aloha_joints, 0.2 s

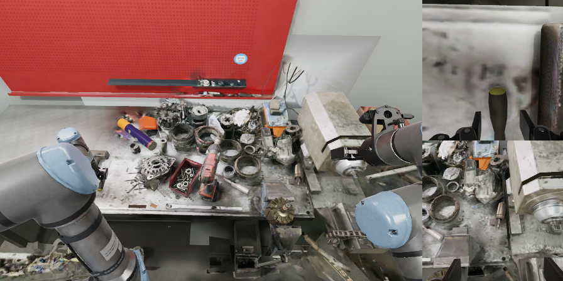R joints -72 -53 -111 -77 81 15, 375 -412 441, 51 -1 -86, 1 -100 1, 87. L joints -55 -105 -118 -47 90 -149, 482 521 48, -1 0 -100, -6 100 0, 46. Camera -52 -24 959, 67 3 -74, 5 -100 1
[-0.967, -1.832, -2.063, -0.820, 1.573, -2.607, 0.52, -1.256, -0.920, -1.941, -1.340, 1.408, 0.256, 0.99]

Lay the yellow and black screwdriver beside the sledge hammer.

[-0.970, -1.843, -2.064, -0.805, 1.575, -2.612, 0.52, -1.256, -0.920, -1.941, -1.340, 1.408, 0.256, 0.99]
